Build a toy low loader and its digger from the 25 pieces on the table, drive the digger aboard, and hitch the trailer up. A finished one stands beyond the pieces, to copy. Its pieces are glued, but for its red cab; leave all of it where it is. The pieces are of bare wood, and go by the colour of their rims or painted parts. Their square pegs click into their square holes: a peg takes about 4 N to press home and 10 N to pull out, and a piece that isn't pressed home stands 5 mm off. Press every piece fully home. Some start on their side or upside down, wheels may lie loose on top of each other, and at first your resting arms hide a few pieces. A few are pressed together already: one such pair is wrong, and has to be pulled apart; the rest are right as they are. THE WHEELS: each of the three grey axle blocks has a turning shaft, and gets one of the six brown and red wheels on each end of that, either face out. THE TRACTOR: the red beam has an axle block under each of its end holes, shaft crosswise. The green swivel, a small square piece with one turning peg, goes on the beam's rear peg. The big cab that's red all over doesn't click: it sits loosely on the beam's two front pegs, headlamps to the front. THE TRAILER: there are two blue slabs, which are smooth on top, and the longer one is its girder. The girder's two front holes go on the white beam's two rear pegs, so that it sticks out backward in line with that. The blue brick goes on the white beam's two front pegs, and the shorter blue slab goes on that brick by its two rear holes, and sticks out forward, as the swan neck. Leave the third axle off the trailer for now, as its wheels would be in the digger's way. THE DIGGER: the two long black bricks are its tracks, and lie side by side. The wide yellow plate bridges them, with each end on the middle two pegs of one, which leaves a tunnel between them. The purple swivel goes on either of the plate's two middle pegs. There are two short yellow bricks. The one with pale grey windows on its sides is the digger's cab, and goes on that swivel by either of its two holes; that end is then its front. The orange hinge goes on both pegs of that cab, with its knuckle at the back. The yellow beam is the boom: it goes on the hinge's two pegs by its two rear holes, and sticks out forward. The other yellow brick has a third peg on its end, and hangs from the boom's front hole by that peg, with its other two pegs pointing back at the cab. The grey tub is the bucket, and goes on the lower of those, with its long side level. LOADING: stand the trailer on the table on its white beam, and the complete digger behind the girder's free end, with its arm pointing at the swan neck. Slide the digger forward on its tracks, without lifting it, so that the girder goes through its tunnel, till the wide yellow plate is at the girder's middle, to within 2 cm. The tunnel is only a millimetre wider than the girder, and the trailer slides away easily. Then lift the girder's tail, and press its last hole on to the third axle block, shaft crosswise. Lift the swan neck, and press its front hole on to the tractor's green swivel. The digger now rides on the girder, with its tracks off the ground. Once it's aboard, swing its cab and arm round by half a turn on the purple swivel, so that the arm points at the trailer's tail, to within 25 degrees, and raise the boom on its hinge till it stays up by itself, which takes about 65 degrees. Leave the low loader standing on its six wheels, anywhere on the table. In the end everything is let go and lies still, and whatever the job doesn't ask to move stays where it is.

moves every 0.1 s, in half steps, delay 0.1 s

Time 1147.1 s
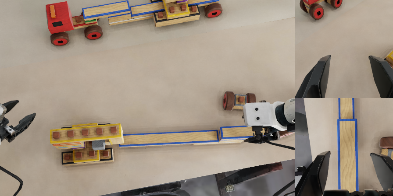C572 R561712302452587497496501600055e581656261 L430706314551551570581499442049e426667242

hold
hold
R502502498
hold
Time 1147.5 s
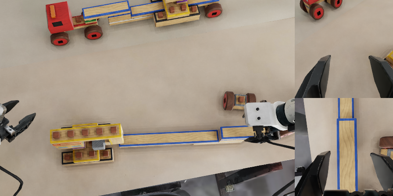C572 R561712302451587497496501600055e581657261 L430706314551551570581499442049e426667242

hold
hold
hold
hold
hold
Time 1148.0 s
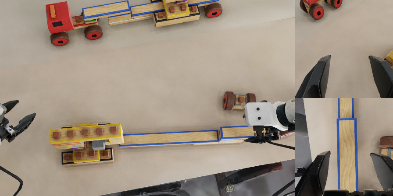C572 R561713302451587497496501600055e581657261 L430706314551551570581499442049e426667242

hold
R496510498502500502500
R494518495
R493518495
R490516497
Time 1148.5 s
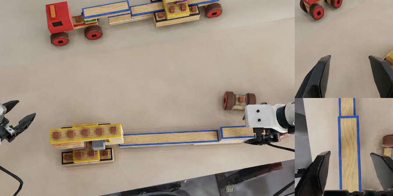C572 R561715302450587498497501600055e581657261 L430706314551551570581499442049e426667242

R492516497
R494516497
R494514497
R494514497
